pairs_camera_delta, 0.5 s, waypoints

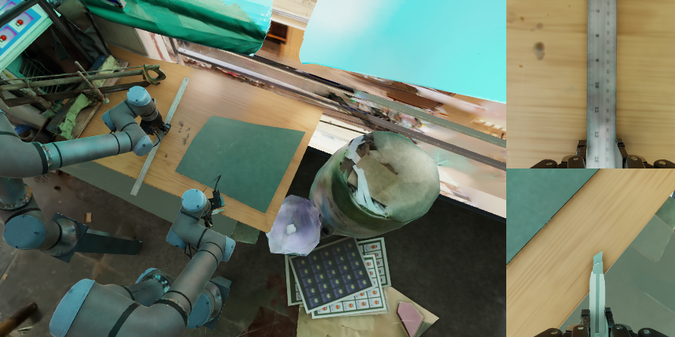R -195 195 1250, 0 30 95, 31 91 -28, 16. L -433 -177 1377, -1 31 95, -95 -29 9, 30. Camera 1273, 0 -30 -95

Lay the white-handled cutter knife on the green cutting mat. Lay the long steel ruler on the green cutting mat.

R: position x=+0 y=-7 z=-22 rotation rx=-0.1 ry=+0.0 rz=+0.0 grip=-16 | L: position x=+0 y=-8 z=-25 rotation rx=+0.2 ry=+0.2 rz=-0.1 grip=-30
